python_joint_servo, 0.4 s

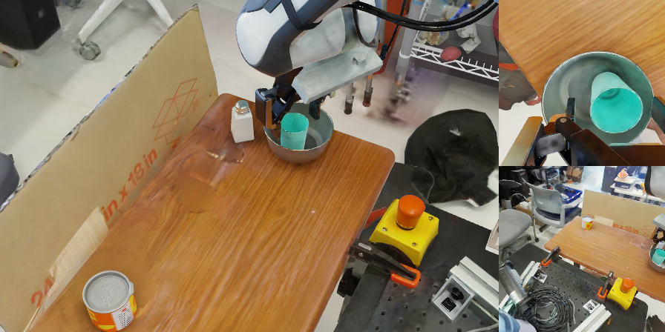R joints -11 35 -14 -113 13 145 -8, 545 -261 65, -2 1 -100, 43 90 -1, 76. Camera 232 411 798, 34 -57 -75, -86 -51 0
arm.servo_j([-0.200, 0.602, -0.246, -1.976, 0.219, 2.526, -0.148])
arm.gripper.move(0.076)

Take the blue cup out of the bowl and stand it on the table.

arm.servo_j([-0.208, 0.625, -0.232, -1.981, 0.235, 2.578, -0.158])
arm.gripper.move(0.036)
